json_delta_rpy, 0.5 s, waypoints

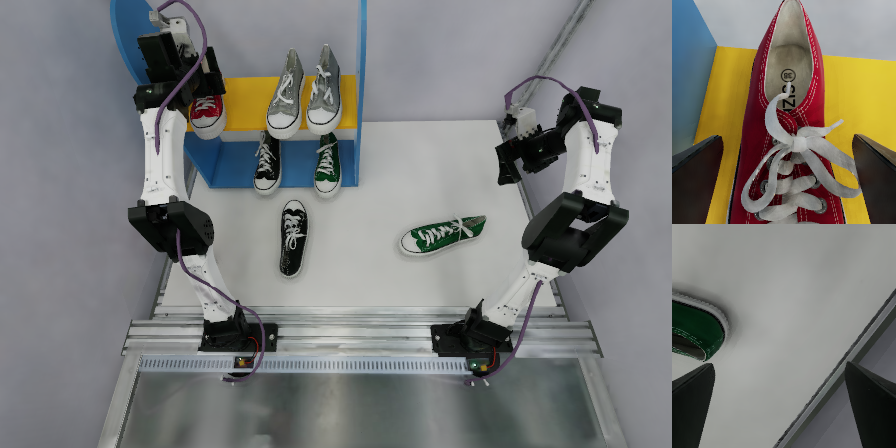R 398 -433 187, 39 23 -89, 50 -86 -1, 85. L 570 384 352, 92 12 -37, 12 -99 0, 85. Camera -110 24 859, 47 3 -88, 0 -100 -3

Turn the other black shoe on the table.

{"right": {"position": {"x": 0.0, "y": 0.0, "z": 0.2}, "rotation": {"roll": 0.0, "pitch": 0.1, "yaw": 0.1}, "grip": 1.00}, "left": {"position": {"x": -158.2, "y": -16.4, "z": 9.6}, "rotation": {"roll": -0.9, "pitch": 6.2, "yaw": 2.9}, "grip": 1.00}}
